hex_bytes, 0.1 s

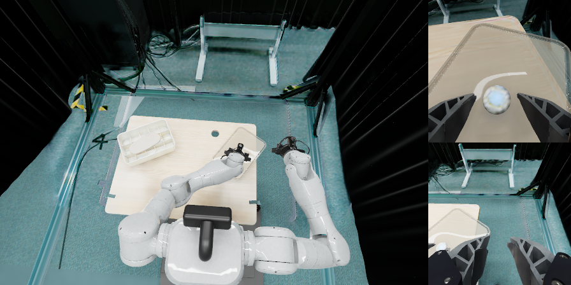R 357 1049 488, 5 70 71, 100 0 -8, 29. L 162 1251 541, 21 77 61, 95 0 -33, 55. Camera 1273, 1 90 43, 100 -1 0

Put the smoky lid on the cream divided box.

8008008008008008009EE7F780480F80080080049E
